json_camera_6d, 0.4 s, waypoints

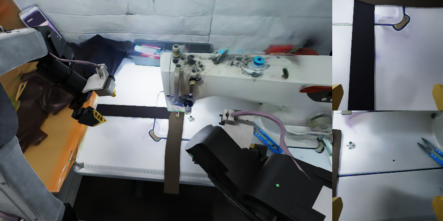R 142 85 461, 16 -17 97, 98 11 -14, 93. L -173 -13 568, 63 51 59, -11 81 -58, 93. Camera 567, -4 -52 -85
{"right": {"position": [0.142, 0.085, 0.461], "rotation": [0.085, -0.979, -0.185, 0.984, 0.112, -0.142], "gripper": 0.093}, "left": {"position": [-0.173, -0.013, 0.568], "rotation": [0.771, -0.301, -0.562, -0.109, 0.806, -0.581], "gripper": 0.093}}

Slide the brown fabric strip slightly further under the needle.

{"right": {"position": [0.142, 0.085, 0.461], "rotation": [0.085, -0.979, -0.184, 0.984, 0.112, -0.141], "gripper": 0.094}, "left": {"position": [-0.173, -0.032, 0.549], "rotation": [0.736, -0.290, -0.611, -0.091, 0.853, -0.515], "gripper": 0.094}}
